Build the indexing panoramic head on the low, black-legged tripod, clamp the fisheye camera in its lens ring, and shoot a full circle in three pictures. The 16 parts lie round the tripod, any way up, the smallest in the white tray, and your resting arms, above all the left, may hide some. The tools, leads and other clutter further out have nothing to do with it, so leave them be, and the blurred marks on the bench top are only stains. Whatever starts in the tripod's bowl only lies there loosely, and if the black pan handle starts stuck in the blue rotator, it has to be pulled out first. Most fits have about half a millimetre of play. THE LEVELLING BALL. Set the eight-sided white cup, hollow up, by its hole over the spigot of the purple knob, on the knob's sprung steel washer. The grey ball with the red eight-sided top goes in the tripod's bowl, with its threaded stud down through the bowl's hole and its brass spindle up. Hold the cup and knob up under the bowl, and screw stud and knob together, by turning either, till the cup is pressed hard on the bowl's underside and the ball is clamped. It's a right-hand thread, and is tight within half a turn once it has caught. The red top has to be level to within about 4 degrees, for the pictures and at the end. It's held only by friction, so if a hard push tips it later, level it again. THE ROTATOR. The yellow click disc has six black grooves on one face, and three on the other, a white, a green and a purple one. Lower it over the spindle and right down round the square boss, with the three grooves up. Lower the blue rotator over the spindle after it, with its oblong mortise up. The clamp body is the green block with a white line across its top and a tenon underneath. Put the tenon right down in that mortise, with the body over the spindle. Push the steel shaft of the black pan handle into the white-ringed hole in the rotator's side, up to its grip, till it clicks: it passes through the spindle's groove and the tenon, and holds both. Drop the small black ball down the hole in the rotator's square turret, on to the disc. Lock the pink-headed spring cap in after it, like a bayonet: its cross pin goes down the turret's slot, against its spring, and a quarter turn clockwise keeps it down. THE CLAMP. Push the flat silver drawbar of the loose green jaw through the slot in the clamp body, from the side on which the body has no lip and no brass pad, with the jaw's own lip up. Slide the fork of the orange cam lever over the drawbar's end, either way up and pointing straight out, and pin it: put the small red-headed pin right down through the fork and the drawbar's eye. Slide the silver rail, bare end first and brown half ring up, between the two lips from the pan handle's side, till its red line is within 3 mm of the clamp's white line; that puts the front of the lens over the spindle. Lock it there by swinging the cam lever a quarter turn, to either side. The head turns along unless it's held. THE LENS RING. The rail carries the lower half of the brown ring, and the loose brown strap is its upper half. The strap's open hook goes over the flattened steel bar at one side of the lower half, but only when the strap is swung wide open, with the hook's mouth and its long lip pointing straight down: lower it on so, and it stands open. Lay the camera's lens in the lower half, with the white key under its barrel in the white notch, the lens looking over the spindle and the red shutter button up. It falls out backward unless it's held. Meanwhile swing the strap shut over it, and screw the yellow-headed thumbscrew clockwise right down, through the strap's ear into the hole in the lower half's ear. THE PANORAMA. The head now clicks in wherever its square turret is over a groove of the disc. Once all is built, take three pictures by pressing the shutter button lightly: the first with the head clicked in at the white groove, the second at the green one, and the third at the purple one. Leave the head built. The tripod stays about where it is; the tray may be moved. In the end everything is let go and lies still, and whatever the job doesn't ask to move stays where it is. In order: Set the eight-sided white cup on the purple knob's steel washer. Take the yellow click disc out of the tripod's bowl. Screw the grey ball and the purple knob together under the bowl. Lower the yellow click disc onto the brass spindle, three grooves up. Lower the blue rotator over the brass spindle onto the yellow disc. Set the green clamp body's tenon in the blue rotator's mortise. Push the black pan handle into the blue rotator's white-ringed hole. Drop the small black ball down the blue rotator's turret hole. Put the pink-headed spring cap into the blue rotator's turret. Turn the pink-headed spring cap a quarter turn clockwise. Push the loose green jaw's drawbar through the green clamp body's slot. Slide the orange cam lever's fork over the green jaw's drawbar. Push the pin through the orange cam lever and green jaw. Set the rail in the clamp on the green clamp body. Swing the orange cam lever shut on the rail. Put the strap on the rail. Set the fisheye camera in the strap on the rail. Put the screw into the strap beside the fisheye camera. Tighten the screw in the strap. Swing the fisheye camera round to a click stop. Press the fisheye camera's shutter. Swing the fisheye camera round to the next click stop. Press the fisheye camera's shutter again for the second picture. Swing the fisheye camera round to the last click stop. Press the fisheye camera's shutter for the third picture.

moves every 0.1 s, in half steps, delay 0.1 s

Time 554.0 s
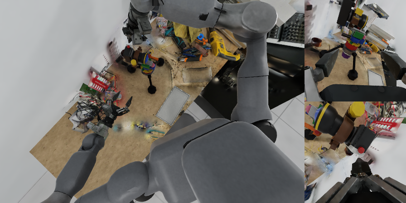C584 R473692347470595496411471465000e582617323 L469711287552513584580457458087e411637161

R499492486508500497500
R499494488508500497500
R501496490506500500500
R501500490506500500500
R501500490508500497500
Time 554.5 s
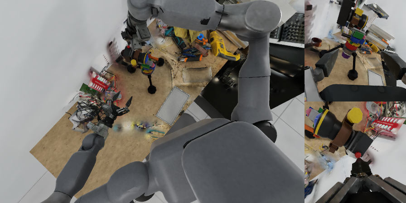C584 R473691344471596502411474463000e583615322 L469711287552513584580457458087e411637161

R499500492
R500500496
R502500500
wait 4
R500504502
R500508502
R498510500
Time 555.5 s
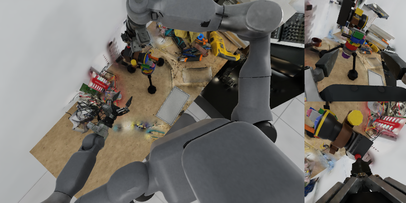C584 R473691343472596505411476462000e583614322 L469711287552513584580457458087e411637161

R498512498
R500512498
R500510498
R500508498
R500508498
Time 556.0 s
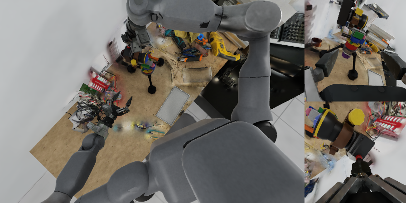C584 R473693343473596505411476462000e583614322 L469711287552513584580457458087e411637161

R500508498
R500508500
R500508500
R500508498
R500506498
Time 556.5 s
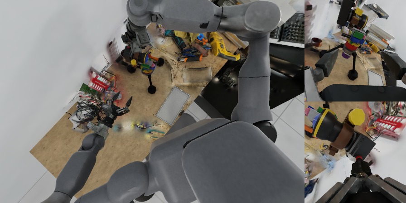C584 R473693343472596505411476462000e583615322 L469711287552513584580457458087e411637161

R500506498
R502506500
R502506498
R502504500
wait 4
R500504500
R500506498
R502506498
R500500500
hold
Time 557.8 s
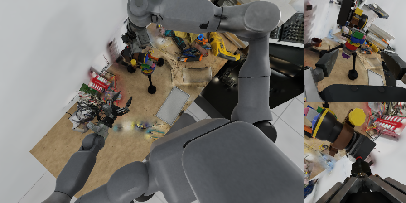C584 R473694343472596505411476462000e583615322 L469711287552513584580457458087e411637161

hold
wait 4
R500492500
R500482498
R509462489
R517444483
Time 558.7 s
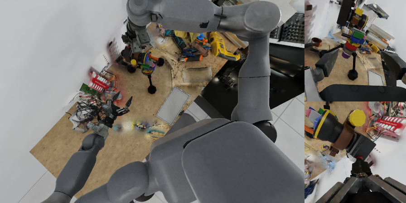C584 R474692342473596504410477462000e584613321 L469711287552513584580457458087e411637161

R528432474502500504540
R536430468502500504540e549444481
R532442470502500502540e541446479
R525454482504500502540
R514476493502500500540
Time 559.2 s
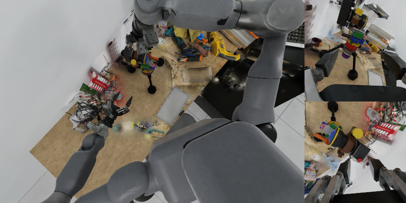C584 R481679335472596505411476462050e591605319 L469711287552513584580457458087e411637161

R506488500500500500539
R500494500500500502523
R498494502502500502510
R498494502
R496494500
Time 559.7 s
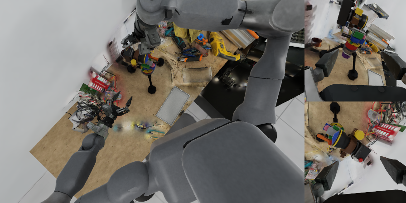C584 R482679335473596505411477462088e593604318 L469711287552513584580457458087e411637161

R496492500
R496492500
R496494500
R498494500
R498494500
R496494500
R496492500
R496492500
R496494502
R496494500
R496494500
R496494500
R496494500
R496494500
R498494500
R498496500
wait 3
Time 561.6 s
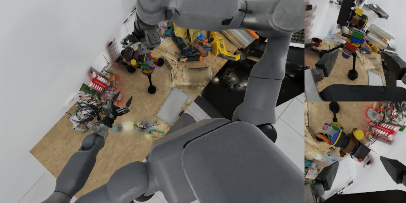C584 R482678335472596505411476462088e593604318 L469711287552513584580457458087e411637161

hold
hold
hold
hold
hold
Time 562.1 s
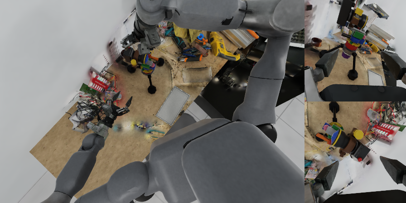C584 R482678335472596505411476462088e593604318 L469711287552513584580457458087e411637161

hold
hold
hold
hold
hold
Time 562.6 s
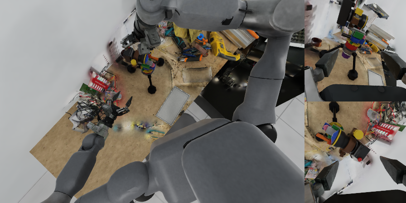C584 R482678335472596505411476462088e593604318 L469711287552513584580457458087e411637161

done
